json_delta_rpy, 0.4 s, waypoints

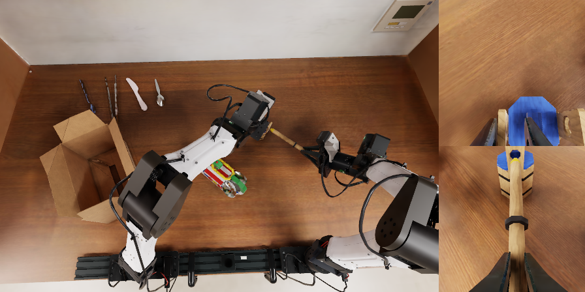R 320 -259 77, 52 69 -50, 79 -62 -2, 11. L 431 -108 101, 54 -42 -73, -61 -79 0, 21. Camera 67 31 793, 36 -2 -93, -3 -100 0

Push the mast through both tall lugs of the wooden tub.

{"right": {"position": {"x": 29.3, "y": 36.7, "z": 3.5}, "rotation": {"roll": -0.3, "pitch": -0.2, "yaw": 0.0}, "grip": 0.00}, "left": {"rotation": {"roll": 0.0, "pitch": 0.1, "yaw": 0.1}, "grip": 0.24}}
